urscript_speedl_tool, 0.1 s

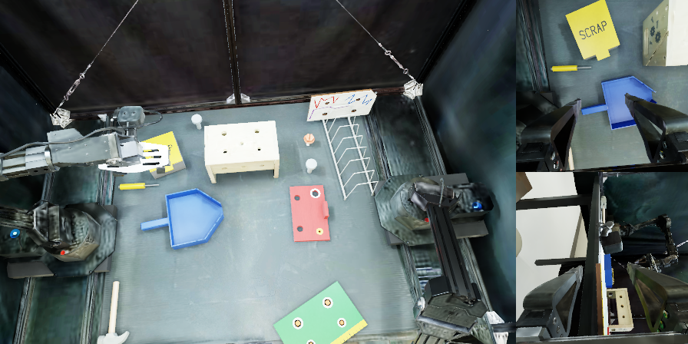R 94 971 -72, -98 3 22, -2 -100 5, 59. L -285 774 374, -3 95 32, 100 1 7, 58. Camera 983, -1 91 42, 100 2 0

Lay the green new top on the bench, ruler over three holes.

speedl(in_tool([-0.026, -0.007, -0.001, -0.05, -0.11, -0.08]), a=5) # right
rq_move(2) # right
speedl(in_tool([0.000, 0.000, 0.000, 0.00, 0.00, 0.00]), a=5) # left
rq_move(0) # left
